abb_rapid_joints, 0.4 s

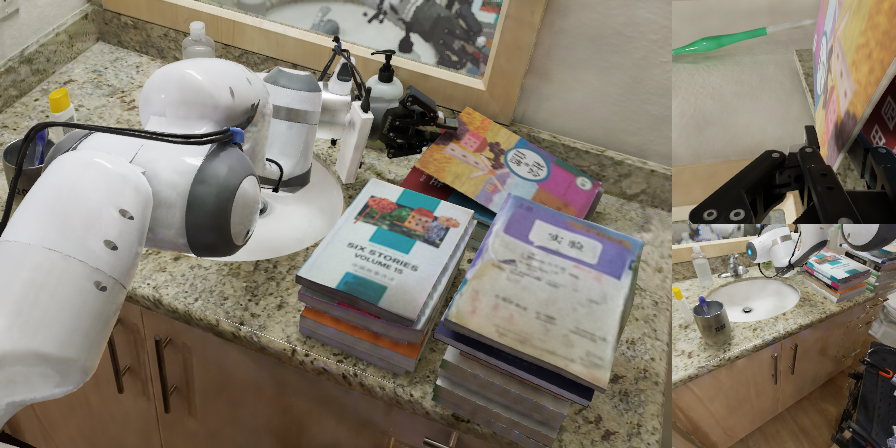R joints -21 67 -6 -55 -88 112 32, 544 684 113, 99 -11 -13, -12 7 -99, 28. Camera 210 -266 813, 13 72 -68, 99 -10 8
MoveAbsJ [-20.6,67.0,-6.1,-54.5,-87.7,112.3,32.4], vmax, fine, tool0;
g_MoveTo 28.1;

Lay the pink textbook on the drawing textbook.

MoveAbsJ [-26.6,60.9,1.0,-56.7,-76.7,117.5,18.6], vmax, fine, tool0;
g_MoveTo 59.8;
